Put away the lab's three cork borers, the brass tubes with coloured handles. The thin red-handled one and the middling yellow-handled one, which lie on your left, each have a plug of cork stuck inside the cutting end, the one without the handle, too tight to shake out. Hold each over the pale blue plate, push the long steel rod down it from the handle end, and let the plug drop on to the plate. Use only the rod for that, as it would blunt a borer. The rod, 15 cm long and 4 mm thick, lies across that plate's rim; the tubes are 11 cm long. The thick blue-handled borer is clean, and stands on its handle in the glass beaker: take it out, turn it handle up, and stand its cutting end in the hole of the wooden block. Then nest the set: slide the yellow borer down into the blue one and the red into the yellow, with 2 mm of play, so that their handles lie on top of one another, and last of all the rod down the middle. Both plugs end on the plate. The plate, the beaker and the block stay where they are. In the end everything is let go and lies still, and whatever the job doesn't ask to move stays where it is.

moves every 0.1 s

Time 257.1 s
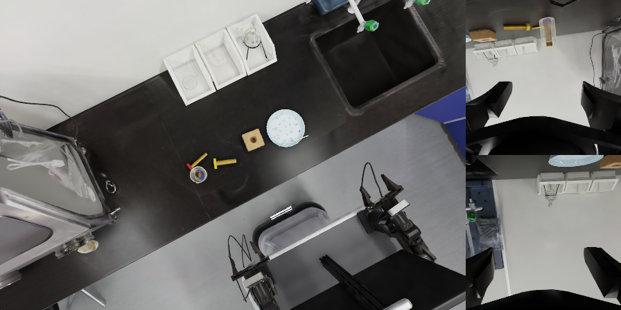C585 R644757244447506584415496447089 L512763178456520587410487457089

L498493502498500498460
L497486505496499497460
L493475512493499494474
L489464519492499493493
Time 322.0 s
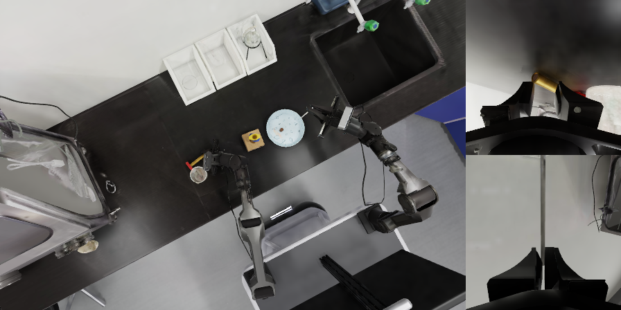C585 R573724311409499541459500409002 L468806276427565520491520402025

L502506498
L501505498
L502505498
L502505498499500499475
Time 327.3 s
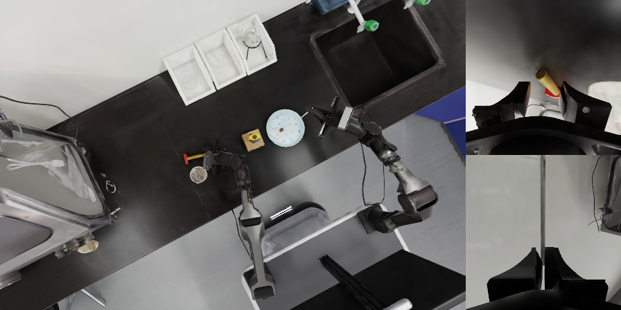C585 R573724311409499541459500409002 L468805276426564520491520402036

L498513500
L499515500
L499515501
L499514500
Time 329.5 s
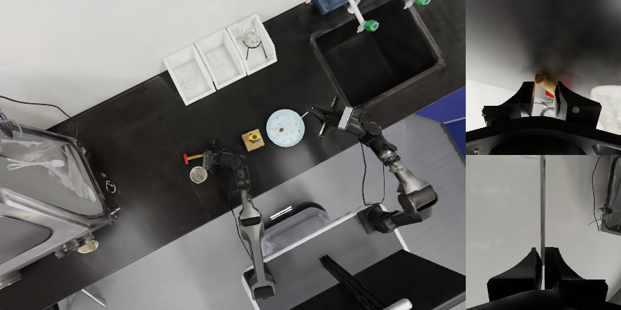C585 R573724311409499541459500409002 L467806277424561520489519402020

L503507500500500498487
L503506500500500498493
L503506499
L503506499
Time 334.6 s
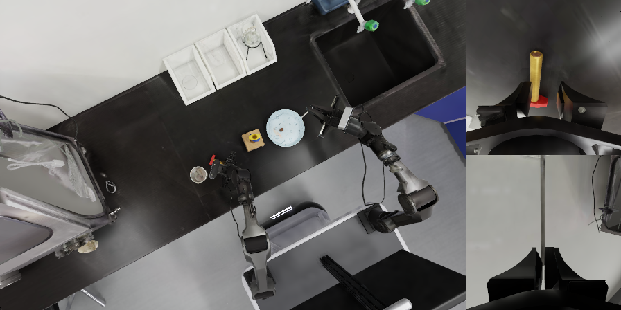C585 R573724311409499541459500409002 L493804262467592522472513405031

L497476509503504486500
L498481508503503490500
L498484507503503490500
L498484507503503488500
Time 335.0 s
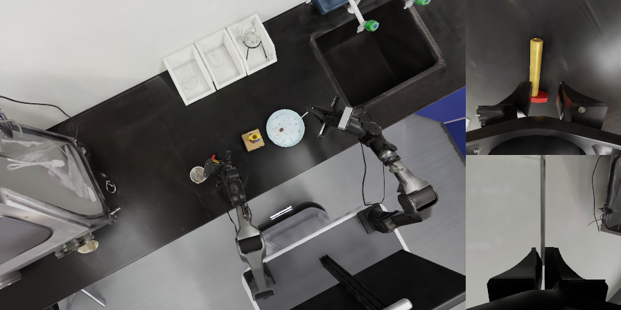C585 R573724311409499541459500409002 L490802262476595522472515405031

L500483509504504486500
L501481509504504487500
L502482508504503491500
L505483508504502495500
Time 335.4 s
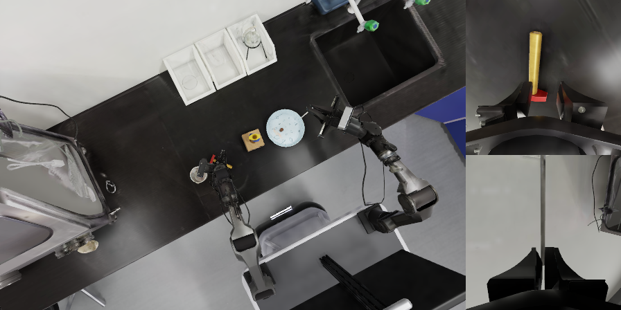C585 R573724311409499541459500409002 L488802262488597521473517405031

L507483509505502497500
L509483510505502497500
L509482510505502497500
L508482510505501498500
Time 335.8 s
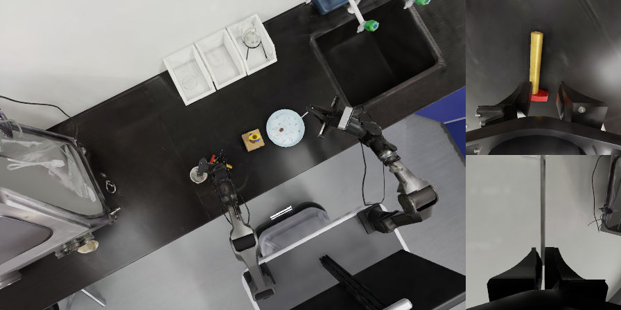C585 R573724311409499541459500409002 L488802262489597522472518406031

L507485508504501498500
L505489505503501499500
L504491503
L502493502
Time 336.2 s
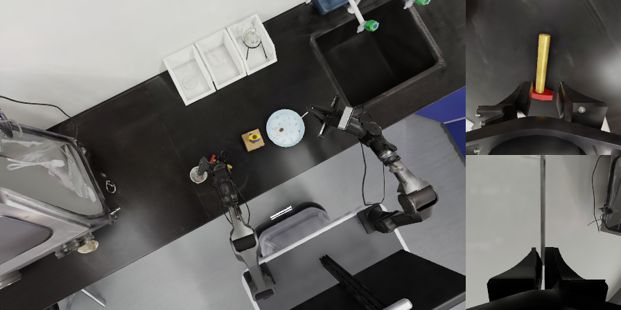C585 R573724311409499541459500409002 L489799264491597524472521406031

L500495501
L500498501
hold
hold
L498503502500502501500
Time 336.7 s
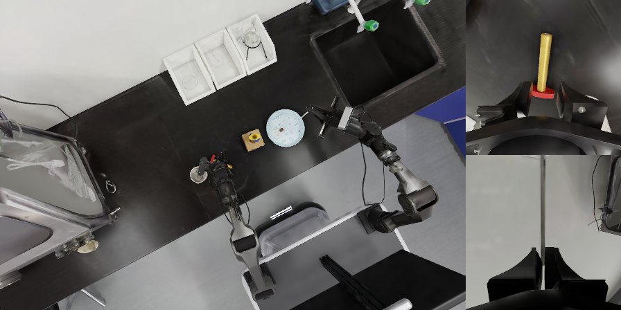C585 R573724311409499541459500409002 L490798264491596525472521407031

L495507505499504501500
L493513508498507502500
L491521508497508502500
L492527505496506502500
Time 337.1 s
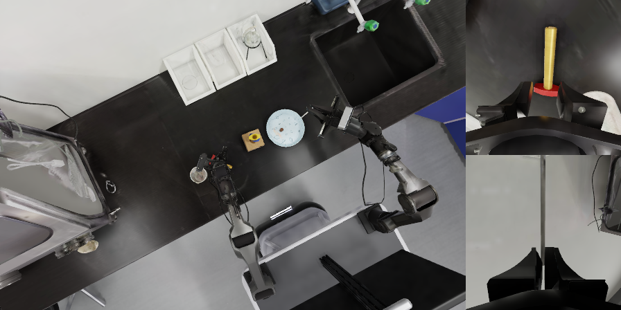C585 R573724311409499541459500409002 L488800268491596526464521409031

L493528504496504501500
L494524502498502501500
L494520501
L494517500
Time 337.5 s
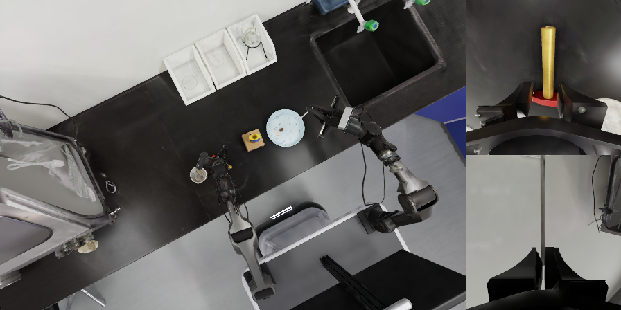C585 R573724311409499541459500409002 L488805269491597524461519410031

L494517500
L495515499
L496513498
L496511498498499500469
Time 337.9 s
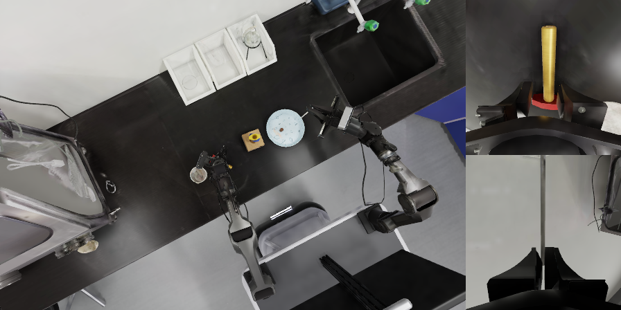C585 R573724311409499541459500409002 L488807269491596525461520410031

L495510498498499500469
L495509498499499500483
L496508496498499500487
L497508497498500500487
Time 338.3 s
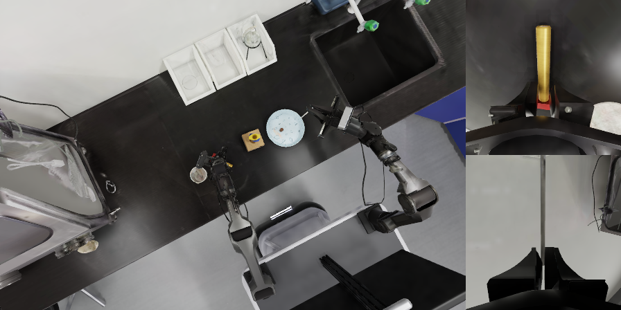C585 R573724311409499541459500409002 L488807270491596525461520410014

L498507497499500500487
L499507497
L499507498
L499501497
L499496496501500501490
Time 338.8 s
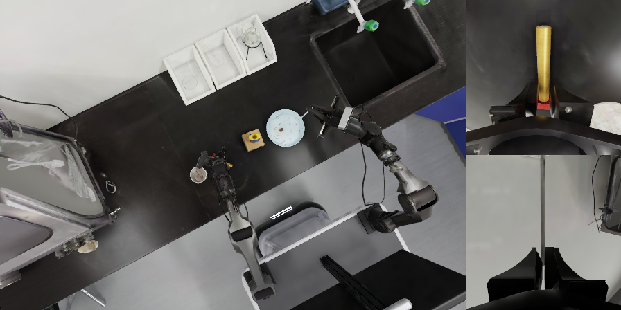C585 R573724311409499541459500409002 L488807270491596525461520410014

L500485495504500502490
L501476495507501503490
L502470504511503507490
L501465516516506511490
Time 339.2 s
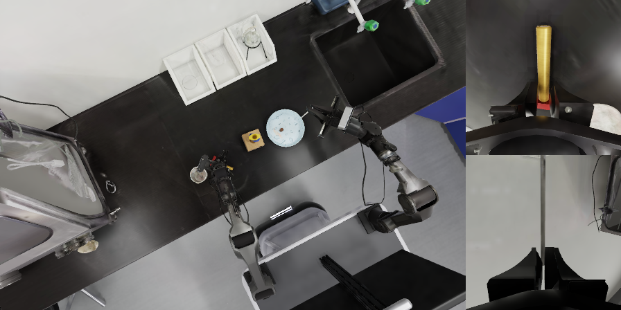C585 R573724311409499541459500409002 L488807266490596527461521410014

L501461529519509515490
L504461538521512517490
L509459539521514517490
L512456538521515517490
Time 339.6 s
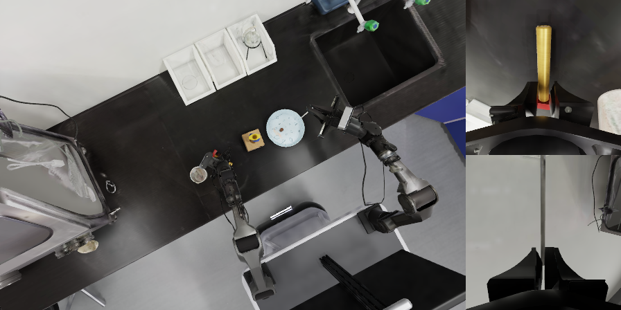C585 R573724311409499541459500409002 L489802274480587544447528420014

L516450534522516517490
L519445532522516517490
L523440530523517517490
L527437528524518517490
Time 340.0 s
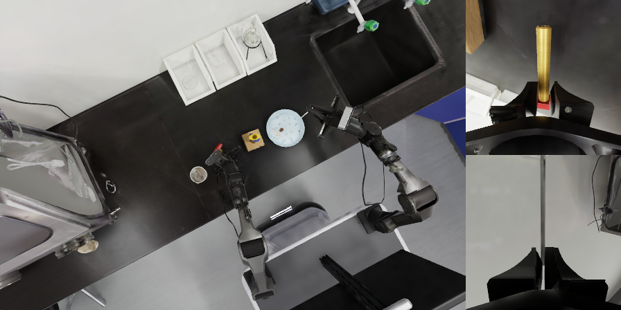C585 R573724311409499541459500409002 L493795279477578558432530433014

L531436525524518516490
L534435523524519515490
L527444520520514510490
L529445518520514509490
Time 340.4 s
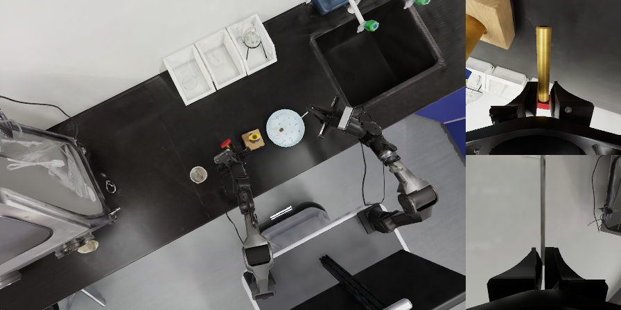C585 R573724311409499541459500409002 L502785283480565574418530452014

L533444517521515510490
L529448515520513509490
L534445516521515509490
L539443516523516509490
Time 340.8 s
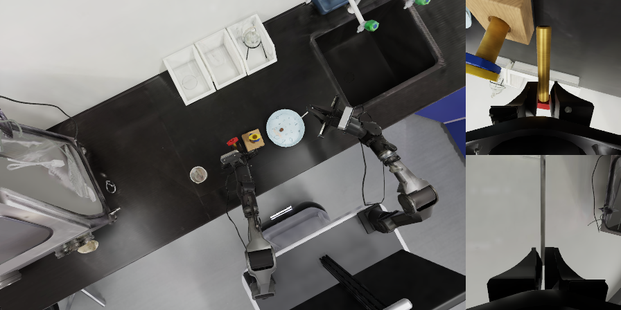C585 R573724311409499541459500409002 L509780285485557581411528463014

L534448514521514507490
L538447515522515507490
L542445515523517506490
L536449514521515505490
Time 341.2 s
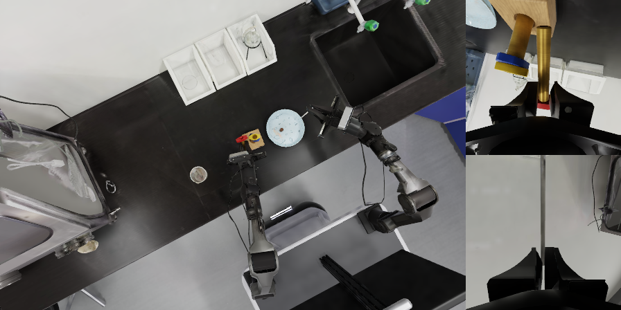C585 R573724311409499541459500409002 L519774287494545589404523482014

L541449514522516504490
L546449514523517503490
L540452513521515502490
L544454514522516503490
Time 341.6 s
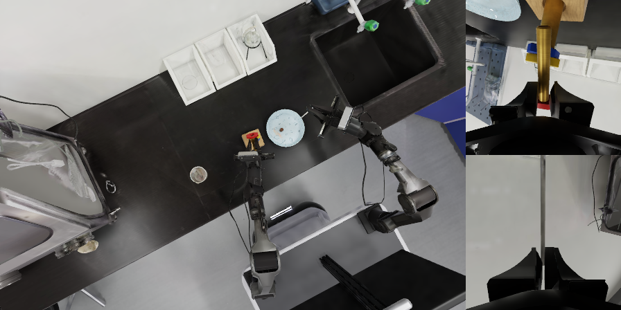C585 R573724311409499541459500409002 L529769290506534594402521499014

L548459515523517503490
L541463513521515502490
L545463515522516501490
L547461517523517501490
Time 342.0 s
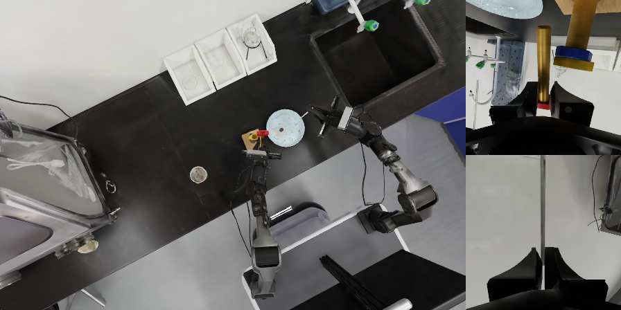C585 R573724311409499541459500409002 L540769293518524595402517515014

L541460515522515500490
L544463514523516500490
L547466515524517499490
L542466513522515498490
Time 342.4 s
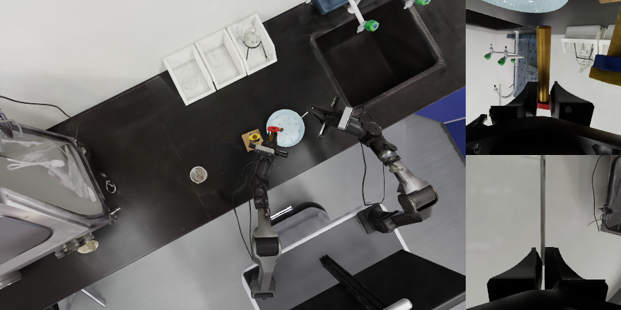C585 R573724311409499541459500409002 L551771298532514594406511531014

R496500495 L542472511522515497490
R492500491 L542476511522516497490
R490500489 L540477510522515497490
R489501488 L537480506520514496490
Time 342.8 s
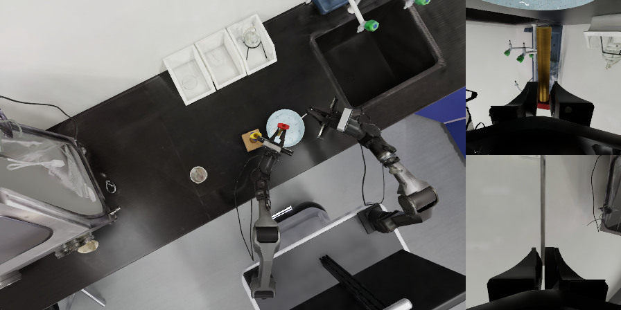C585 R572724310409499541459500409002 L561774302545502589411504545014

R490501489 L532485503517511495490
R491502490 L526491501513509494490
R493501492 L521494500510508494490
R494501493 L517496500507507493490
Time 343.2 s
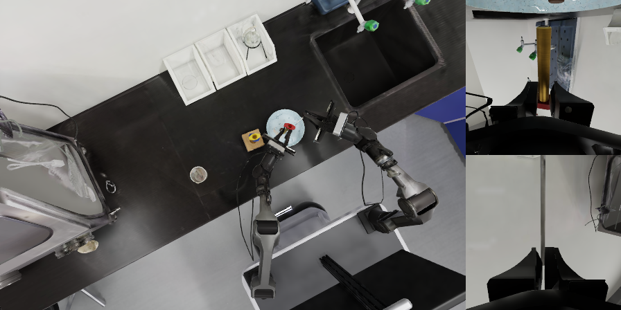C585 R569724306409499541459499409002 L568781302553498585415500553014

R495501495 L515488500508506493490
R496501495 L514468500512505493490
R497501496 L512455500514505492490
R496503495 L510450499514504492490
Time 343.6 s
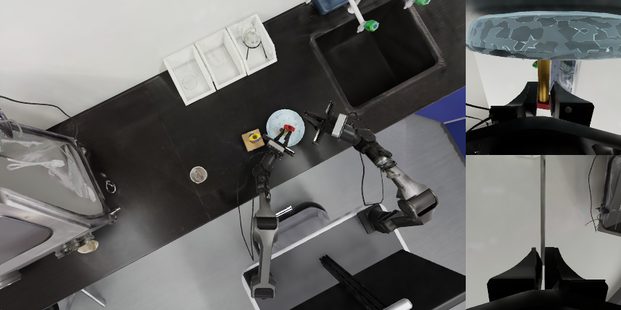C585 R568724305409499541459499409002 L570788303555499583417501555014

R494505494 L509451498513503493490
R493506494 L508453498512503493490
R493506494 L508453499512503493490
R495505495 L507453499512503493490
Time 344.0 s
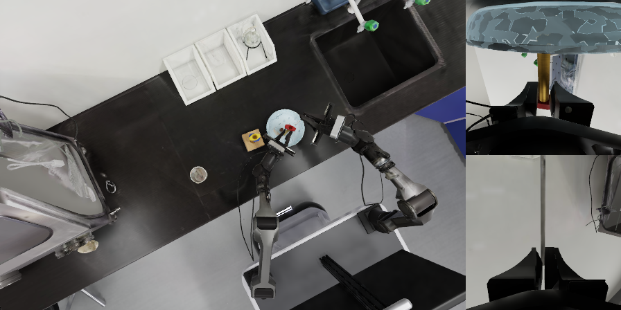C585 R567726305409499542458499409002 L571786303556496583417500556014

R497504496 L506458498510502493490
R497502497 L504468498507501495490
R498502497 L501478499505501497490
R498501497 L499490500
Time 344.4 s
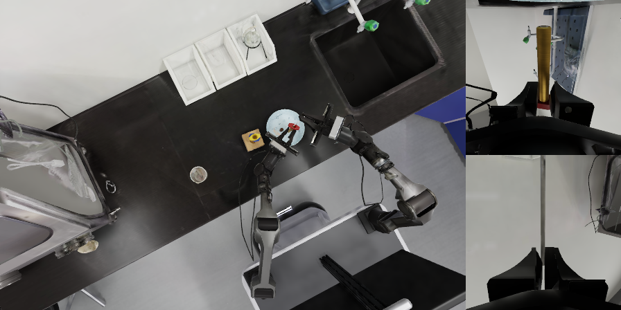C585 R566726304409499542458499409002 L573776303557487581418500558014

R497501497 L498498501
R498501498 L498502501
L498503501
L498503501
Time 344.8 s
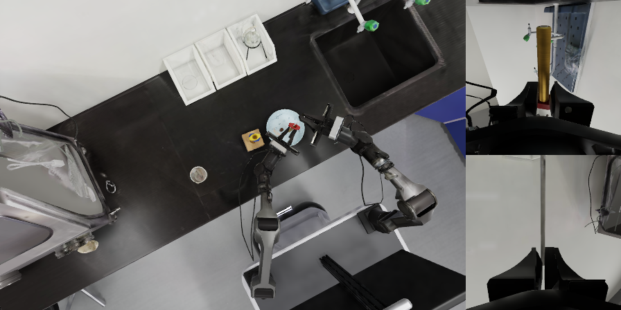C585 R566726304409499542458500409002 L573776303557486581418500558014

L498503501
L499503500
L500503500
L500503500
L500504500
L500503500
L500503500
L500503500
L500503500
L500502500
L500502500
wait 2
R501501500
R503503500
R504504500
R505504499
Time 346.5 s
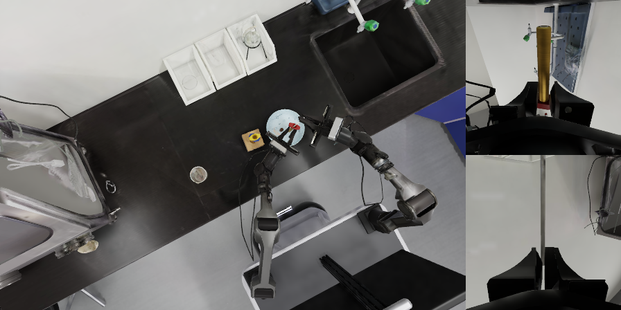C585 R566728303409500541459500409002 L573776303557486581419500558014

R504504499
R505504501
R505507503
R505510504
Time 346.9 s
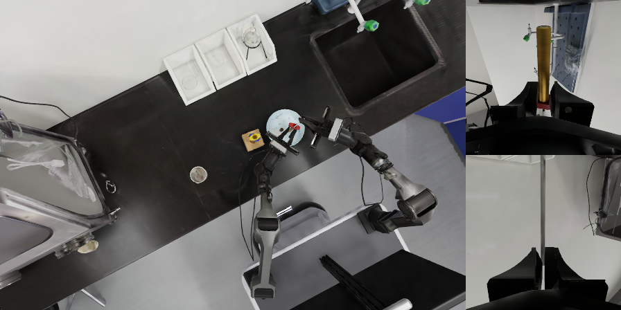C585 R567730303409500541459500409002 L573776303557486581419500558014

R503516504
R502522504
R500528503
R499533502
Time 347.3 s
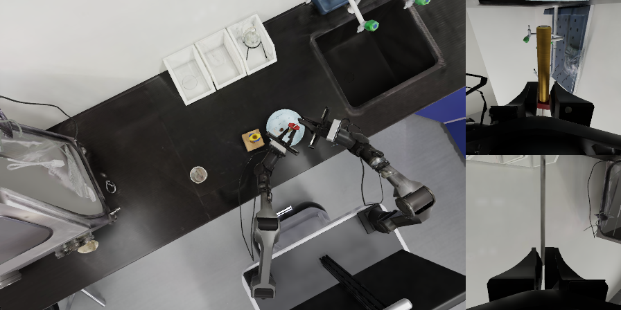C585 R568737304409500542458500409002 L573777303557487581418501558014

R498537501 L500497500
R498536499 L500497500
R498535498 L500497500
R498533498 L500497500
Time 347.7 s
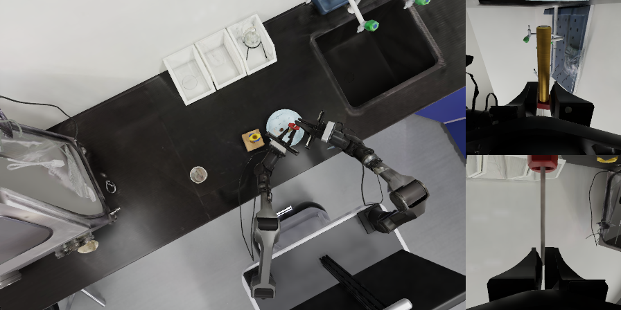C585 R568750305410502543457499410002 L573777303557487581418501558014

R498530498 L500498500
R497526497502498502499 L501498500
R497522496502498502499 L500498500
R498521496 L500497500
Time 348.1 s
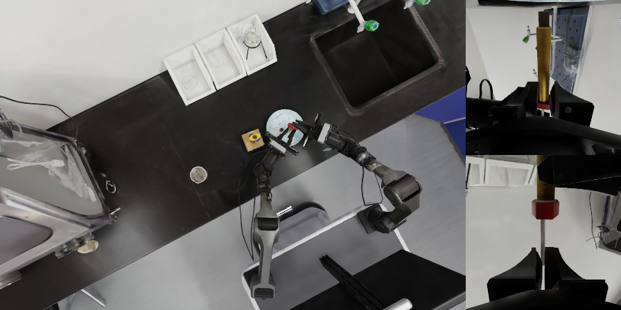C585 R568759305410501543457499410002 L572777303557487581418501557014

R498521496 L500497500
R498519496 L501497500
R498509495502497502499 L501497500
R498502495502497502499 L500497500
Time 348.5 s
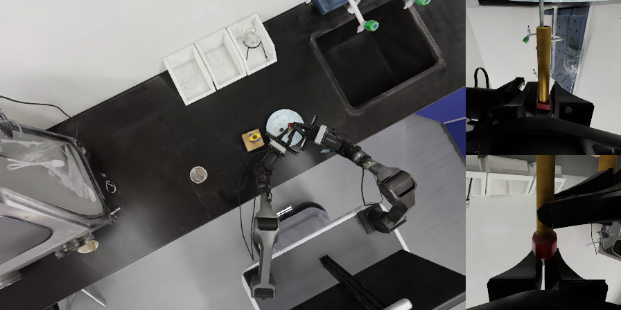C585 R568765305410502543457499410002 L572777303557487581418501558014

R498488495502497502499 L500498500
R499479495501497502499 L500498500
R499465494501497502499 L500498500
R499453494502497502499
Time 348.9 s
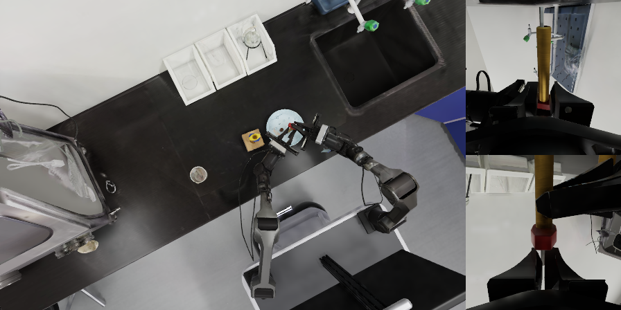C585 R568761305410502543457499410002 L572776303557486581419501558014

R499460495502497502499
R499459496502498502499
R500457497
R500462498
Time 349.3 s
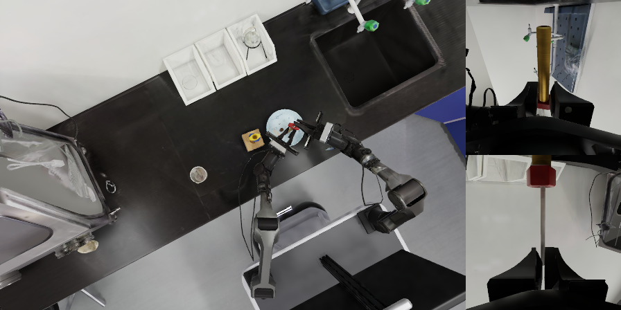C585 R568749304410501543457500410002 L573776303557486581419501558014

R499457497
R500455497
R500461498
R503459499
